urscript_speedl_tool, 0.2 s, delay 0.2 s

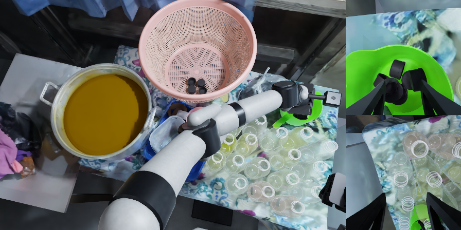R 316 645 -11, -5 100 -6, -89 -2 45, 48. L 377 836 286, 52 85 -7, -27 9 -96, 43. Camera 919, -10 95 31, 99 10 0

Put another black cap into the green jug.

speedl(in_tool([0.000, 0.000, 0.000, 0.00, 0.00, 0.00]), a=5) # right
rq_move(115) # right
speedl(in_tool([0.001, 0.003, -0.238, -0.01, 0.01, 0.00]), a=5) # left
rq_move(132) # left
